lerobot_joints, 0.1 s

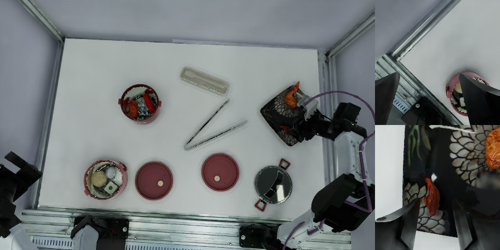R joints -25 122 88 -48 -40 -63, 418 -399 52, 38 54 -75, 70 -70 -14, 50. L joints 46 61 72 -62 0 0, 170 488 256, 44 46 -77, 72 -69 0, 90. Camera 197 -1 1009, 21 1 -98, 6 -100 0
{"right_j1.pos": -24.7, "right_j2.pos": 121.8, "right_j3.pos": 88.3, "right_j4.pos": -47.9, "right_j5.pos": -40.1, "right_j6.pos": -63.2, "right_grip.pos": 55, "left_j1.pos": 45.9, "left_j2.pos": 61.0, "left_j3.pos": 72.0, "left_j4.pos": -62.1, "left_j5.pos": -0.1, "left_j6.pos": -0.1, "left_grip.pos": 99}

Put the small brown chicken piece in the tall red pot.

{"right_j1.pos": -24.3, "right_j2.pos": 123.8, "right_j3.pos": 86.9, "right_j4.pos": -46.8, "right_j5.pos": -43.3, "right_j6.pos": -62.9, "right_grip.pos": 56, "left_j1.pos": 45.9, "left_j2.pos": 61.0, "left_j3.pos": 72.0, "left_j4.pos": -62.1, "left_j5.pos": -0.1, "left_j6.pos": -0.1, "left_grip.pos": 100}
